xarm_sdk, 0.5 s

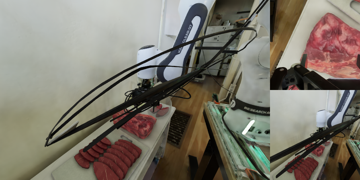R 452 55 160, -1 -9 -100, 96 28 -3, 88. Camera 322 562 523, 33 -85 -41, -93 -36 1
arm.set_servo_cartesian([451.5, 55.0, 160.1, -178.2, 4.8, 106.5])
arm.set_gripper_position(850)

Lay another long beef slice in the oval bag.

arm.set_servo_cartesian([504.3, 238.5, 150.3, -168.8, 3.9, 142.0])
arm.set_gripper_position(847)
